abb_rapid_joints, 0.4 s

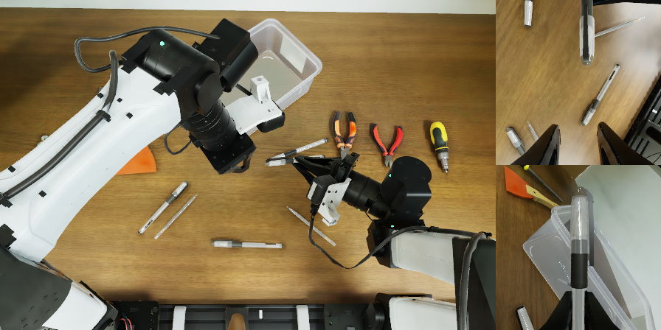R joints 0 85 10 59 -57 -64, 277 -106 139, 51 84 -16, 61 -23 75, 10. L joints -36 101 94 -77 18 19, 252 9 207, -9 -32 -94, -82 -52 25, 26. Camera 39 -1 747, 36 -1 -93, 1 -100 1
T_ROB_R: MoveAbsJ [-0.5,85.2,9.7,58.7,-57.3,-64.4], vmax, fine, tool0;
T_ROB_R: g_MoveTo 10.1;
T_ROB_L: MoveAbsJ [-36.2,100.6,93.8,-76.7,18.1,19.4], vmax, fine, tool0;
T_ROB_L: g_MoveTo 26.5;

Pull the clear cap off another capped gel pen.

T_ROB_R: MoveAbsJ [-0.6,84.9,10.3,58.2,-59.1,-63.4], vmax, fine, tool0;
T_ROB_R: g_MoveTo 0.0;
T_ROB_L: MoveAbsJ [-39.0,104.8,95.6,-74.3,19.5,16.7], vmax, fine, tool0;
T_ROB_L: g_MoveTo 26.0;
